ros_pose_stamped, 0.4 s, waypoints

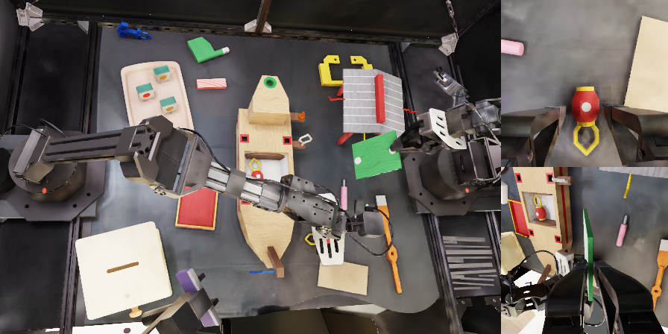R 4 -230 224, 5 53 -85, -1 -85 -53, 5. L -149 -133 26, -5 -37 -93, -100 -1 6, 36. Camera -255 197 861, 31 -18 -93, -4 -98 18
right_pose: {position: {x: 0.0037, y: -0.2298, z: 0.2235}, orientation: {x: -0.961, y: 0.010, z: -0.023, w: 0.276}}
right_gripper: {position: 0.0048}
left_pose: {position: {x: -0.1488, y: -0.1326, z: 0.0260}, orientation: {x: 0.701, y: -0.688, z: 0.112, w: 0.152}}
left_gripper: {position: 0.0361}

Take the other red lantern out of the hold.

right_pose: {position: {x: 0.0038, y: -0.2298, z: 0.2235}, orientation: {x: -0.961, y: 0.010, z: -0.024, w: 0.275}}
right_gripper: {position: 0.0000}
left_pose: {position: {x: -0.1281, y: -0.1042, z: 0.0774}, orientation: {x: 0.656, y: -0.735, z: 0.114, w: 0.127}}
left_gripper: {position: 0.0362}
